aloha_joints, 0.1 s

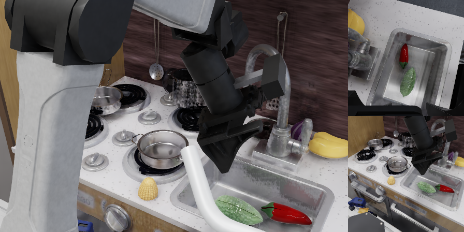R joints -2 110 81 -50 26 68, 381 -54 141, 15 -45 -88, -95 -30 -1, 62. Camera -161 -281 584, 72 44 -53, 52 -86 0
[-0.038, 1.921, 1.406, -0.869, 0.460, 1.183, 0.84]

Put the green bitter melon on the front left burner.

[-0.086, 2.052, 1.472, -0.913, 0.388, 1.368, 0.84]
